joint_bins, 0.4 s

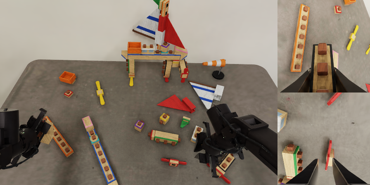R joints 16 81 59 -55 -12 109, 258 -194 96, 10 25 -96, -99 7 -8, 20. L joints 3 55 51 -43 2 -59, 282 308 189, 66 1 -75, 66 -49 57, 31. Camera 6 11 716, 65 0 -76, 2 -100 1

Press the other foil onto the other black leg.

134 134 125 132 126 147 54 148 105 101 149 148 142 1
